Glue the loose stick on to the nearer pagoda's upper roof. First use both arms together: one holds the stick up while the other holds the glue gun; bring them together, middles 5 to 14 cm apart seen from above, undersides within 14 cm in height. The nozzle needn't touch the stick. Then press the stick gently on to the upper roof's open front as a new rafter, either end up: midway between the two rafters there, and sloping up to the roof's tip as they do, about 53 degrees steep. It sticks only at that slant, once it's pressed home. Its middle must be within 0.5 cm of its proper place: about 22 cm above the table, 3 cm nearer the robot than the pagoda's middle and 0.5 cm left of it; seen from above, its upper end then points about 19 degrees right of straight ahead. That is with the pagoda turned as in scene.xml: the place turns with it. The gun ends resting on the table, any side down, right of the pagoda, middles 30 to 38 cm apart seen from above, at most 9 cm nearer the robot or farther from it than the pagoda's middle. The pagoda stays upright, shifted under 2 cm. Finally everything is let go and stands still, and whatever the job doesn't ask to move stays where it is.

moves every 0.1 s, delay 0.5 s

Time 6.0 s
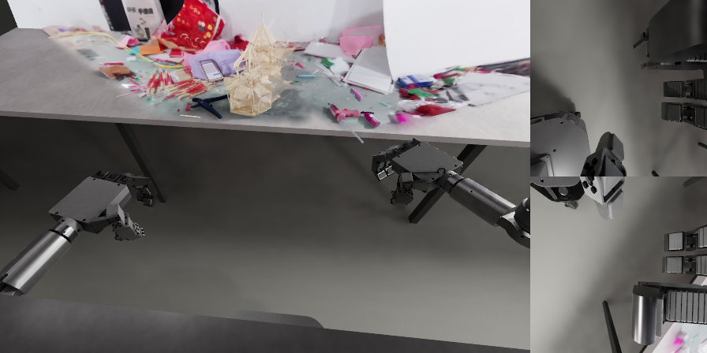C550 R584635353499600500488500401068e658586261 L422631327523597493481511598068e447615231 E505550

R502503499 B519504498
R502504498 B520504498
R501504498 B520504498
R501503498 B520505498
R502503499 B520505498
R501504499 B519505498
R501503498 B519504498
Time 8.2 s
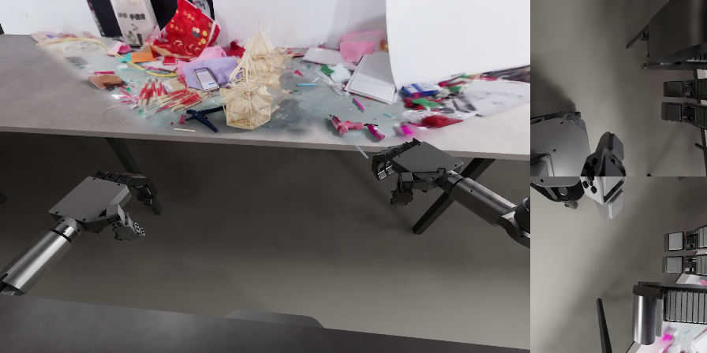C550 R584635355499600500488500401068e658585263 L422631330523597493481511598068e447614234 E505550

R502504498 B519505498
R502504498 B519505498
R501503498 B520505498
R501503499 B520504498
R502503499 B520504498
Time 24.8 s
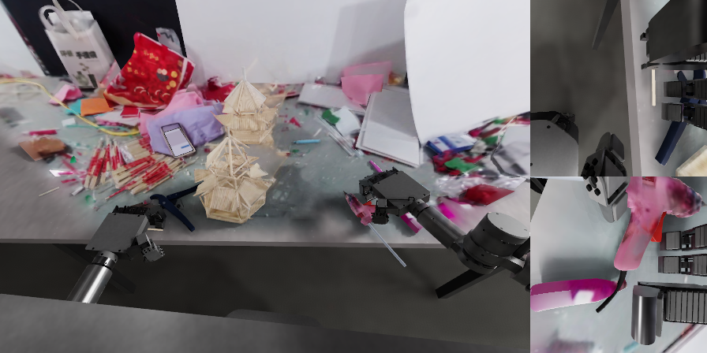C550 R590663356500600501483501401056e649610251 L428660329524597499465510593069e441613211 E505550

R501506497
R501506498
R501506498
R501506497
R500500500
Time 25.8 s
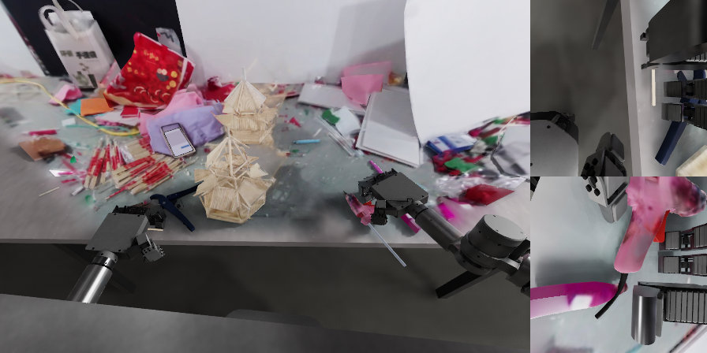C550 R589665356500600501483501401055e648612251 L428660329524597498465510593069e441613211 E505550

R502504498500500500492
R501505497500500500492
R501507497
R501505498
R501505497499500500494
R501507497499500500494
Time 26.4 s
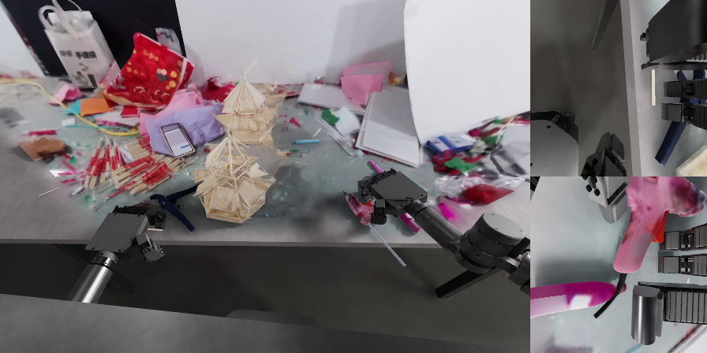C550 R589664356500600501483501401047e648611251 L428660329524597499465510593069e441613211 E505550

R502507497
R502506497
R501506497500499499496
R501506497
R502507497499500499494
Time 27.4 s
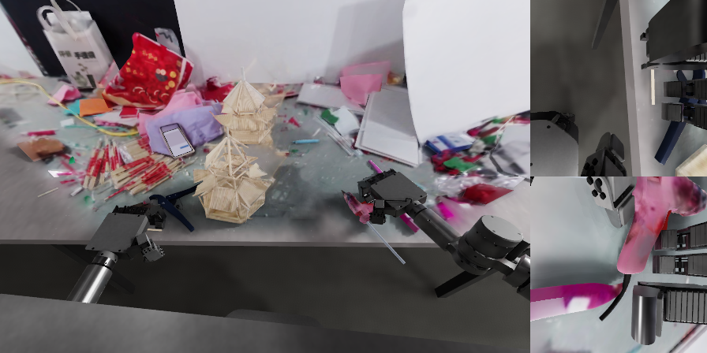C550 R589665357498600502483502401034e646613250 L428660329524597499465510593069e441613211 E505550

R501505497
R502505497
R502505497499499499505
R502505497499499499505
R501505497499500499505
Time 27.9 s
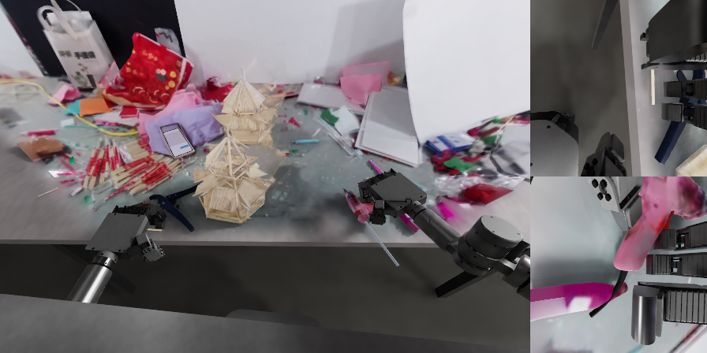C550 R589665357499600502483502401023e646613250 L428660329524597499465510593069e441613211 E505550

R501505497500500500495
R502504497500500500494
R501505496
R501505497
R502505497
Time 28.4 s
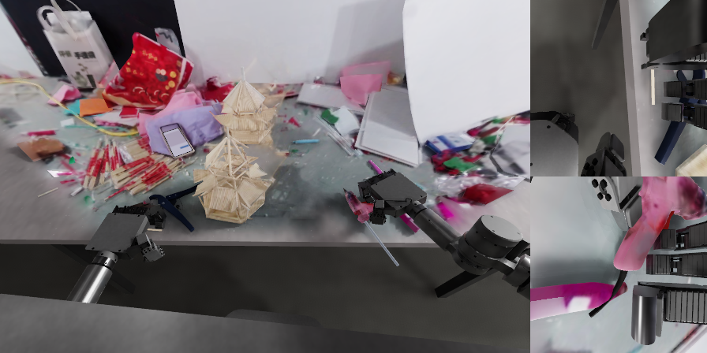C550 R589665357499600502483501401023e646613250 L428660329524597499465510593069e441613211 E505550

R502505497499500499507
R501505497
R501505497
R502504497
R502504497
R501505497
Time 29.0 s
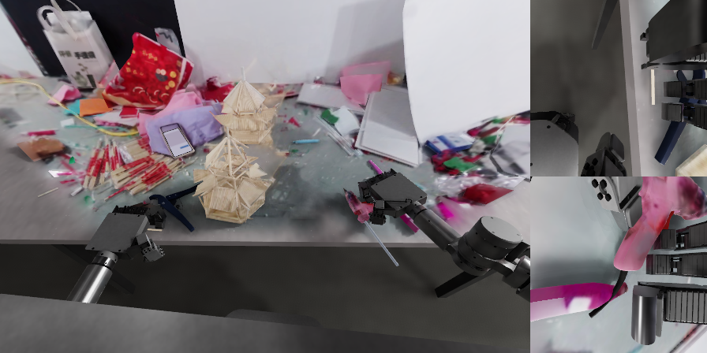C550 R589665357499600502483502401023e646614249 L428660329524597499465510593069e441613211 E505550

R501505497
R502505497
R502505497
R501505496
R502505496 L500501500
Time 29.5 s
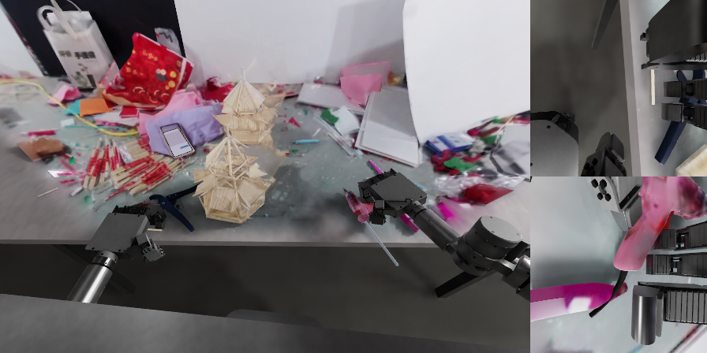C550 R589666357499600502483502402023e646613250 L428660329524597498465510593069e441613211 E505550

R502504497 L500502500
R501504497 L500503500
R501505497 L500503500
R502505497
R502505497 L500502500
R501505497 L500502500
R501505497 L500502500
R502505497 L500503500
R502505497 L500502500
R501504497 L500501500e495502499
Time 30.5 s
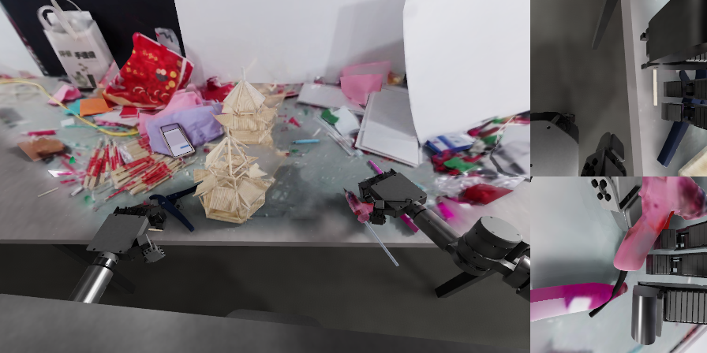C550 R589666357499600502483502402023e646613250 L428661329523597498465510593069e441613211 E505550

R501505497 L500502500e495503499
R502505497 L500503500
R502504497 L500503500
R502505497
R501505497 L500501500
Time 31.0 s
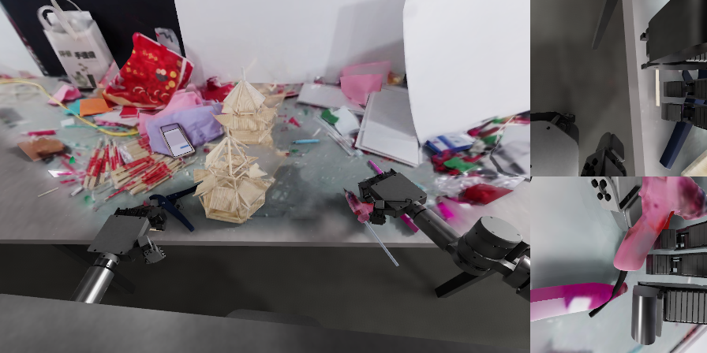C550 R589666357499600502483502402023e646613250 L428662329524597499465510593069e441613211 E505550

R501504497 L500502500
R502505497 L500503500
R502505497 L500500500
R501504497 L500500500
R501505497
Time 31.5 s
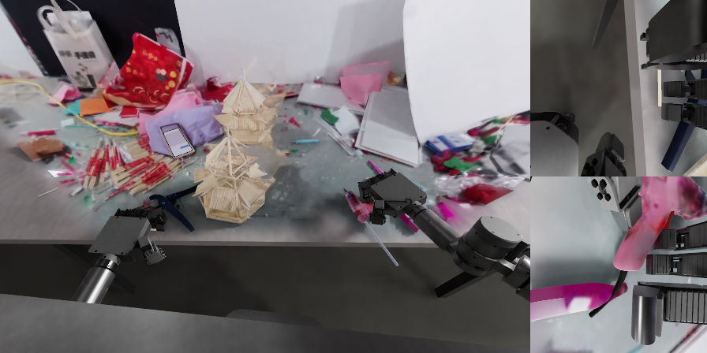C550 R589666357499600502483502402023e646613250 L428663329524597498465510593069e441613211 E505550

R502505497
R502505497 L500500497
R501505497 L499501494
R501505497 L498501492500501500500
R502505497 L499501492500502500500
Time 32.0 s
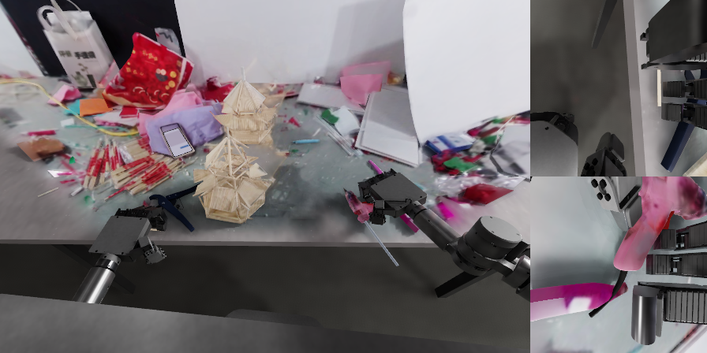C550 R589666357499600502483502402023e646613250 L428663329524597499465510593068e441613211 E505550

R502505496 L497502492500506500500
R502504497 L495502493500509500500
R502504497 L493501493500509501500
R501505496 L493501493500509500500
R501505497 L496501496500506501500
R501505497 L496500497500505501500
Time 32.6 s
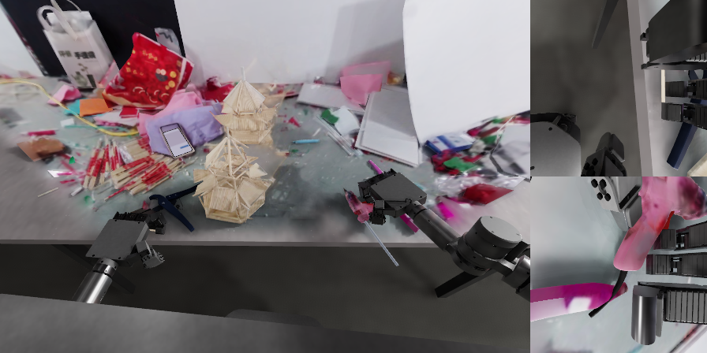C550 R589666357499600502483502402023e646613250 L428663326524597498468510594070e438613209 E505550

R502504497 L495501496499506500500
R502505497 L496501496500506500500
R501505497 L496501497500506501500
R501504497 L496501497500505500500
R502505497 L496501497500505500500
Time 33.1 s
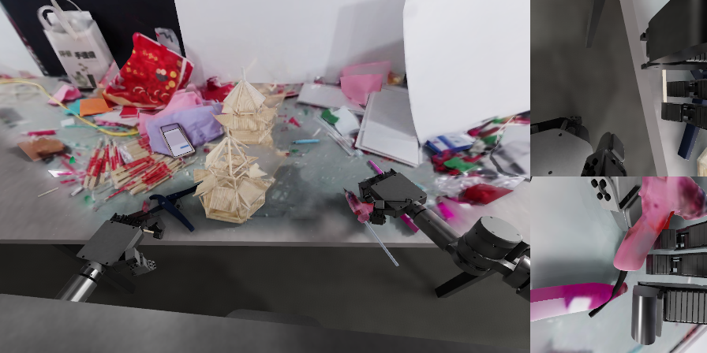C550 R589666357499600502483502402023e646613250 L425663323524597495483509598070e423618207 E505550

R501505497 L496501497500505500500
R501505497 L496501497500504501500
R502505497 L497500498500503500500
R502504497 L498500498500503500500
R501504497 L498500498500503500500
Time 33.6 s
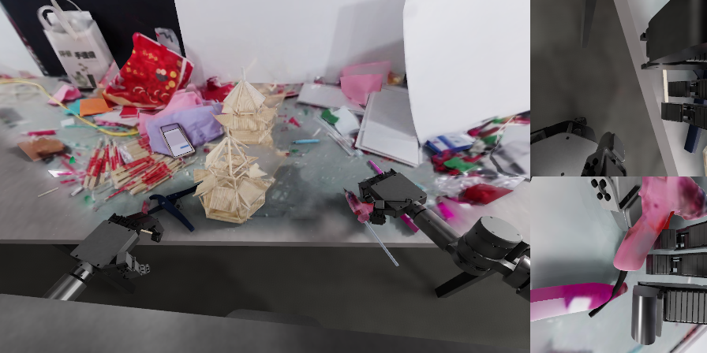C550 R589666357499600502483502402023e646613250 L423663321523597492493510599071e414620207 E505550

R501505497 L497501498500503500500
R502505497 L498501499500503500500
R502505497 L499501499
R501505497 L498501499500502500500
R501504497 L498500499
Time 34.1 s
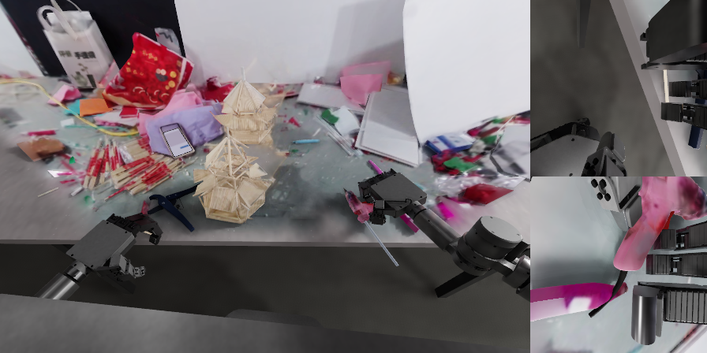C550 R589666357499600502483502402023e646613250 L421663320522597491500509600071e408621207 E505550

R502505497 L498500499500502501500
R502505497 L498501498499503501500
R502504497 L498501498499503500500
R501505497 L498501499
R501505497 L498501499500502500500
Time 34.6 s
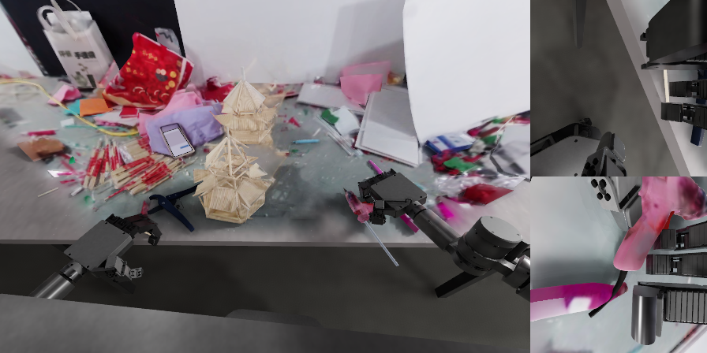C550 R589666357499600502483502402023e646613250 L421663320522597490504509600071e404621208 E505550

R501504497 L497501498500503500500
R502505497 L498500499
R502505497
R501504497
R502505497
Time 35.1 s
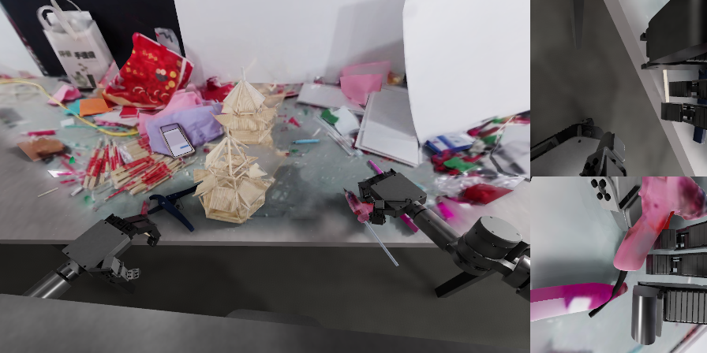C550 R589666357499600502483502401023e646613250 L420663319521597489508510599071e401622209 E505550

R502505497 L500500500
R501504497
R501504497
R502505497
R502505497
R501505497
R501505497
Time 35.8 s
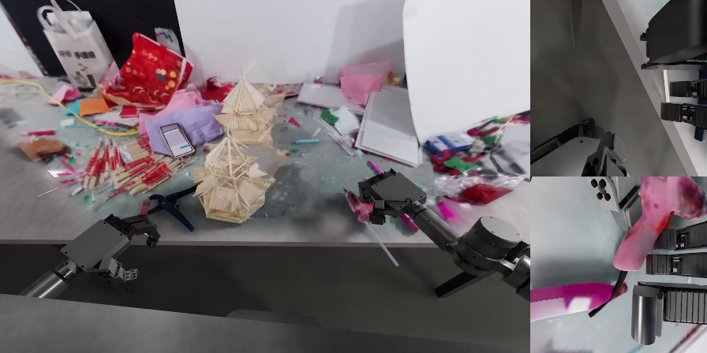C550 R589666357499600502483502402023e646613250 L419663319521597488510510599070e399622209 E505550

R502504497
R502504497
R501505497
R501505497
R502504497
R502505496 L499500499500501500500
R501505496 L498500498
R501504497 L498501498500502500500
R501505497 L498501499
R502505497 L498500499500502500500
R502504497 L498500499
R501505497 L498500499500502500500
R501505497 L498501498
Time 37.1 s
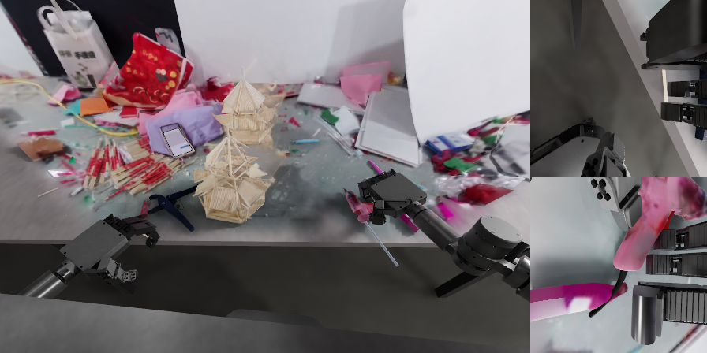C550 R589666357499600502483502402023e646613250 L419663318521597488511510599070e398622209 E505550

R501504497
R502505497 L499500499500501500500
R502505497 L498500499500502500500
R501504497 L498500499500502500500
R501505497 L498500499500502500500
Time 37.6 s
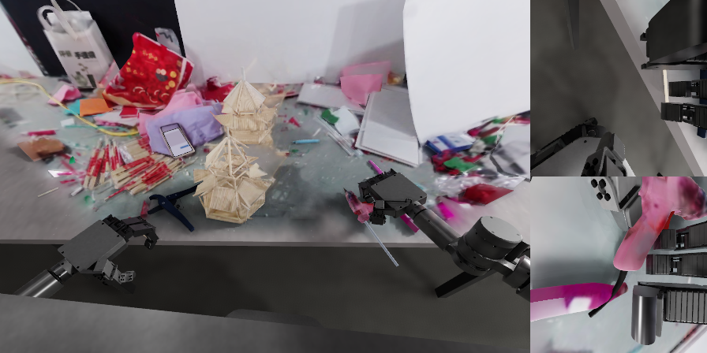C550 R589666357499600502483502402023e646613250 L418663318521597487515510598071e395622210 E505550

R501505497 L498501499
R502504497
R502505497
R501505497
R501505497 L500500500
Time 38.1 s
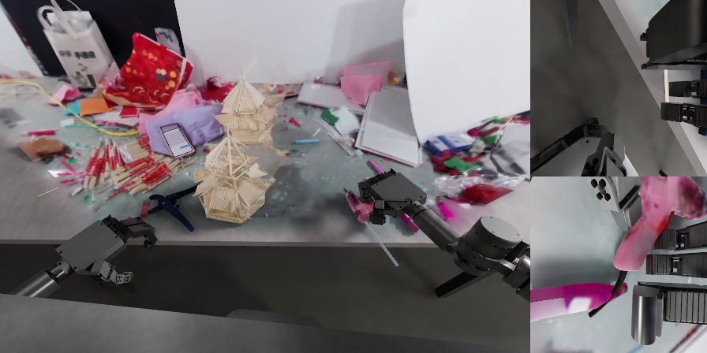C550 R589666357499600502483502402023e646613250 L417663317520597487518510598071e393622211 E505550

R502505497
R502504497
R502505497
R502505497
R501504497
R501504497
R502505497
R502505497
R501505497
R501505497
R502504497
R502504497
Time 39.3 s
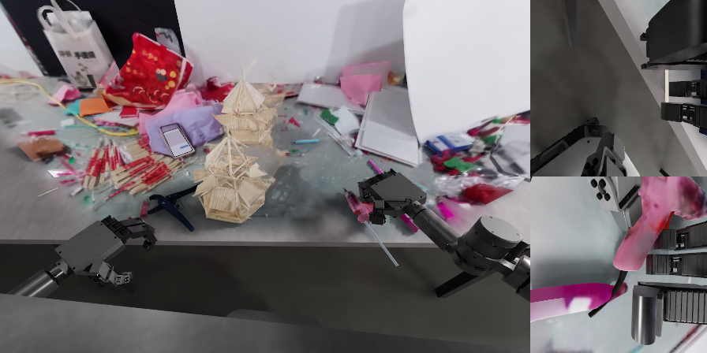C550 R589666357499600502483502401023e646613250 L416663317520597486519510598071e392622211 E505550

R501505497
R501505497 L499500499
R502505497 L498500498
R502505497 L498501497
R502505497 L498500497
R501505496 L500500500
R501504496 L503500503
R502504497 L503499505
R502505497 L503500506
R501505497 L503494504
R501505497 L502488503
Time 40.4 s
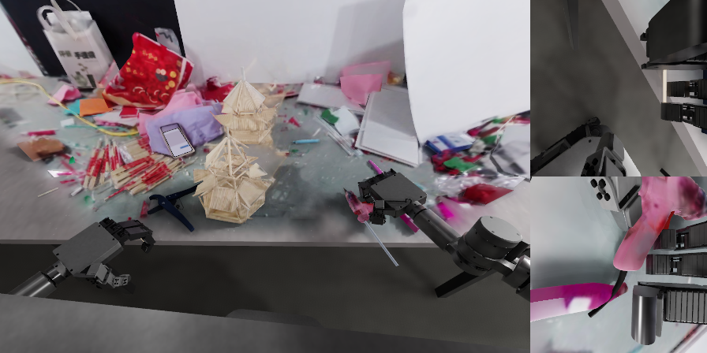C550 R589666357499600502483502402023e646613250 L416663316520597486518510598070e392621210 E505550

R501505497 L501492502
R502502497 L501495503503502502500
R502500497 L502493506505504503500
R501499497 L502495508508508505494
R501498497 L502498508511510508494
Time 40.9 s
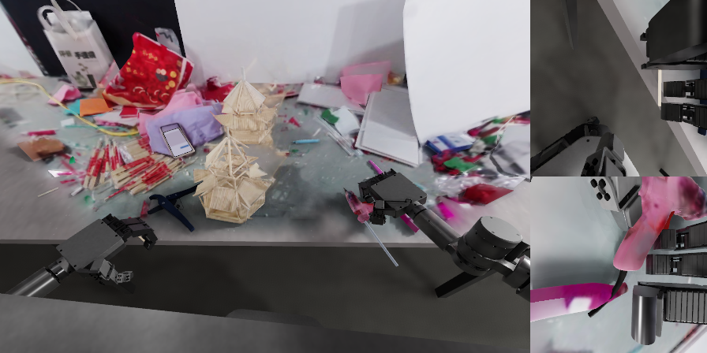C550 R589666357499600502483502402023e646613250 L417661318520597486518511598068e391622212 E505550

R501495497 L503500508511510508495
R502492498 L504501509511510507495
R502491498 L504501510511510507495
R501492498 L503500509510510506500
R501496498 L502500505507506504500
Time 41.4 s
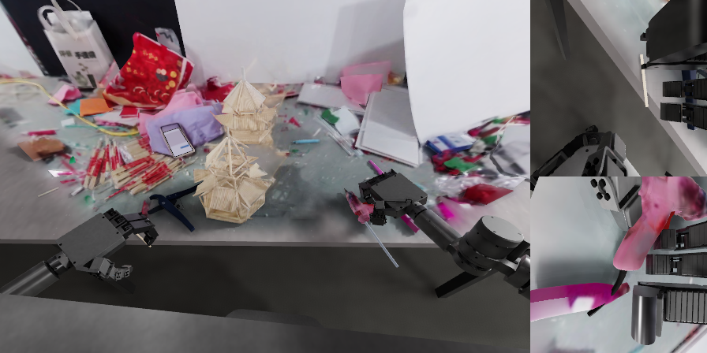C550 R589665356500600501483501402023e648612250 L418659320510599496528501596062e389623215 E505550

R501500498 L502500506507507505500
R501503498 L503501508510509507500
R501504497 L502500506507506504500
R501503497 L502500504505505503491
R501503498 L502501506508507505491
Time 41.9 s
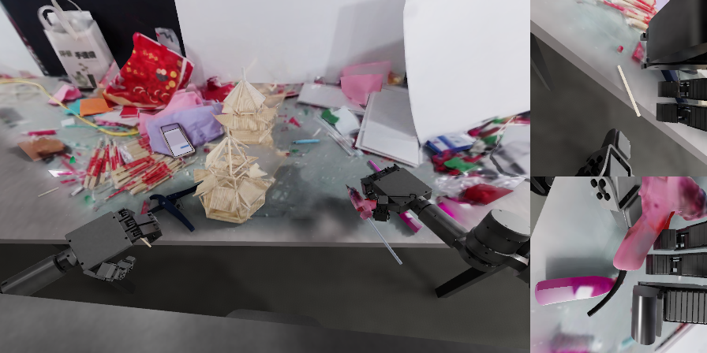C550 R589659356500600501483501401023e650609252 L419660325498599514545488589052e386624222 E505550

R502504498 L502501506507507505500
R502504498 L502500506506506504496
R501503498 L502500506506505504500
R501503498 L502500505506505504500
R501504497 L501500504505505503500
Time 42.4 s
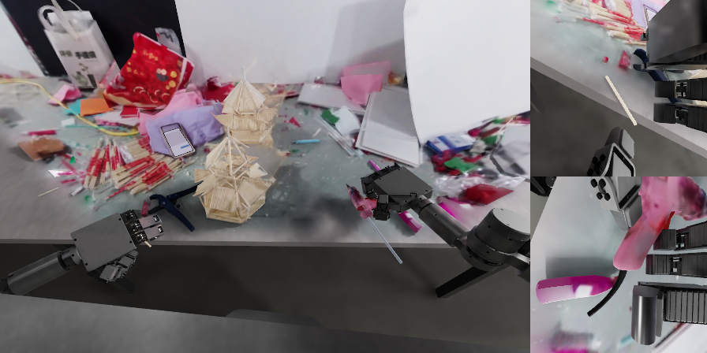C550 R589659356500600501483501401023e651608253 L420660328492596528556481581041e384625226 E505550

R501504497 L501500504504504503495
R501504498 L501500504504504503495
R501503498 L501501503504504502500
R501503498 L501500503504503502500
R501504498 L501500503503503502500
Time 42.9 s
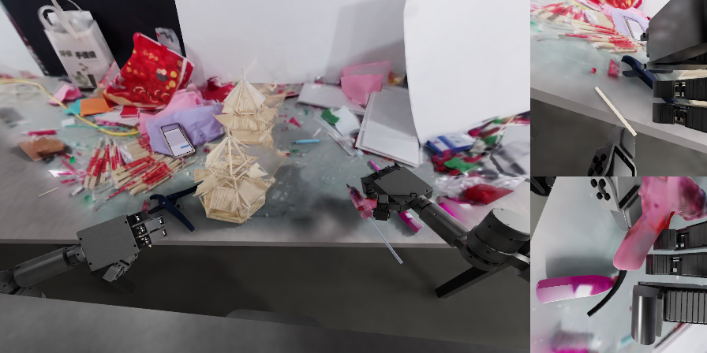C550 R589659356500600501483501402023e651608253 L421660330488591540566477571038e382625231 E505550

R502504497 L501500503503503502500
R501503497 L501500502503502502500
R501504498 L501500502502502502496
R501503498 L501500502502502501500
R501503498 L501500503503502501500
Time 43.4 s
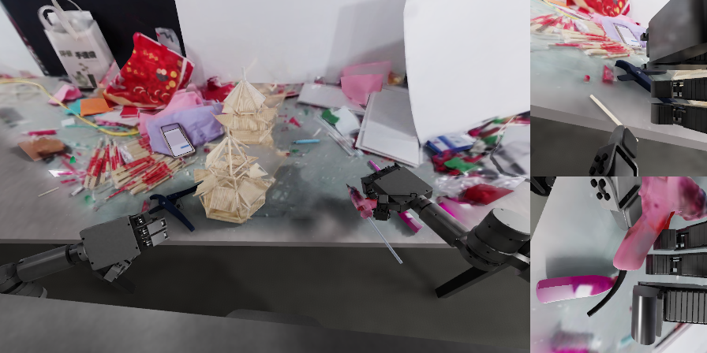C550 R589659356500600501483501402023e651608253 L422661332487587548572475564032e380625235 E505550

R502504498 L501500502503503502500
R501504497 L501500502503503502500
R501503497 L501500503503502502500
R501503498 L500500503503502502500
R501504498 L500500502503503502500
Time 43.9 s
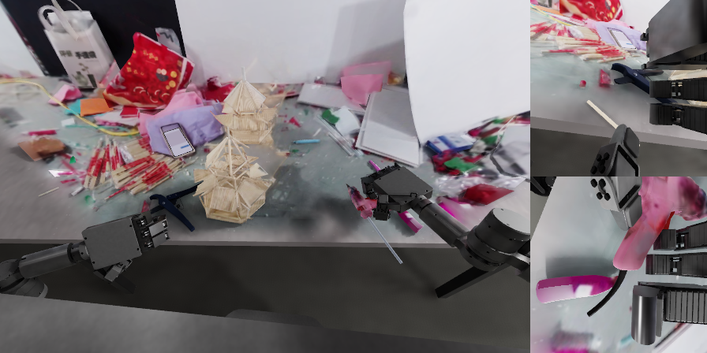C550 R589659356500600501483501402023e651608253 L422661333486584553575474560028e379625237 E505550

R501504498 L501500502502502501500
R501504498
R501503498
R501503497
R501504497
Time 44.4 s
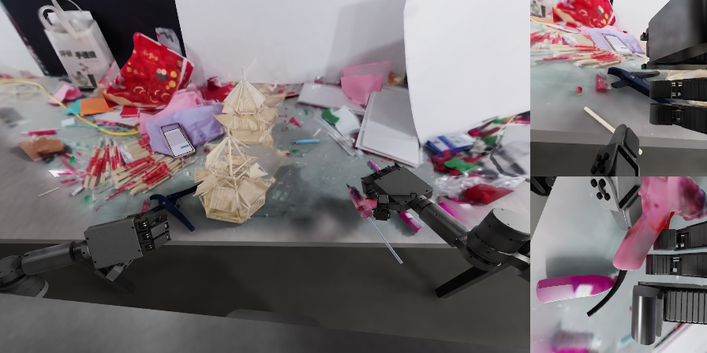C550 R589659356500600501483501401023e651608253 L422661334486580558579474555028e378625239 E505550

R501503498
R502503498
R502504498
R501504498
R501504497
R501503497
R501503498
R501504498
R501504498
R501503498
R501503497
R501504497
R501504498
R501503498
R501503498
R502504498
R501504498
R501504497
R501503497
R501503498
R501503498
R501504498 L498503498
R501504497 L496505497
R501503497 L497505498
R502504498 L497505498
R501504498 L498503499
R501503498 L500503499499500500493
R501503498 L500504499499500500493
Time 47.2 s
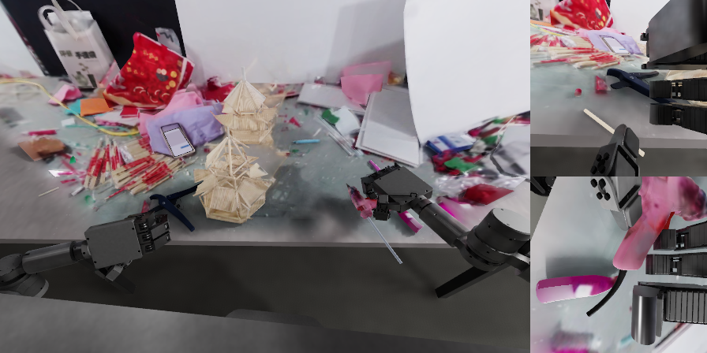C550 R589659356500600501483501402023e651608253 L422662335486579560580474554028e378625240 E505550

R501504498 L499504500
R501504497 L499504500
R501503497 L500504500
R502504498 L500503500
R502503498 L499502499
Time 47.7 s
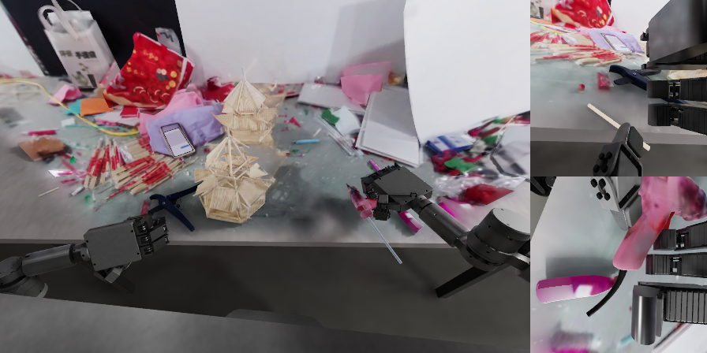C550 R589659356500600501483501401023e651608253 L421664334486579559580474554021e378625240 E505550

R501504497 L500502499
R501504498 L500503500
R501503498 L500503500
R501503497 L500502500
R501504497 L500502500
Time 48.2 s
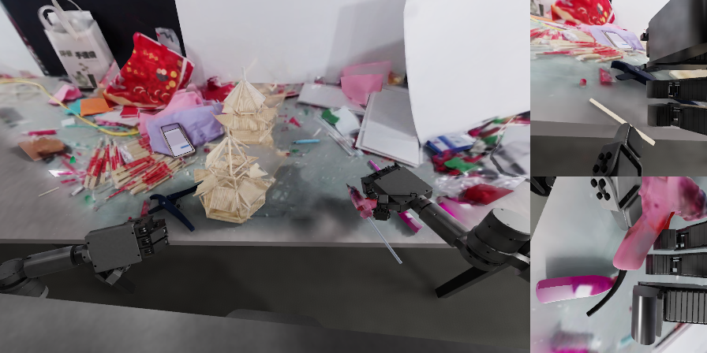C550 R589659356500600501483501402023e651608253 L420666334486580559580475554021e378625240 E505550

R501504498 L500502500
R501503498 L500502500500499500494
R501504498 L500503500500499500494
R501504498 L500503500
R501503497 L500503500
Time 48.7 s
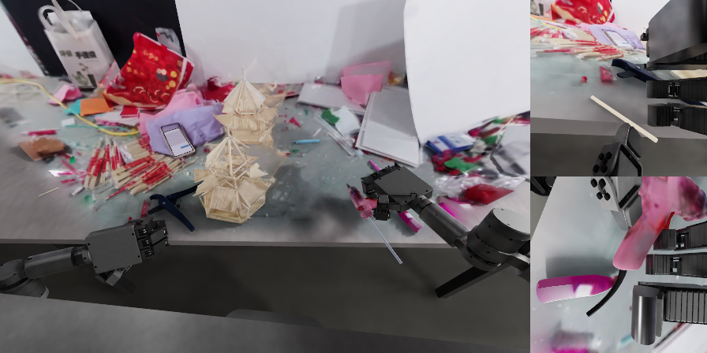C550 R589659356500600501483501401023e651608253 L420667334486580559580475554021e378625240 E505550

R501503497 L500503500
R501504498
R502504498
R501503498
R501503498
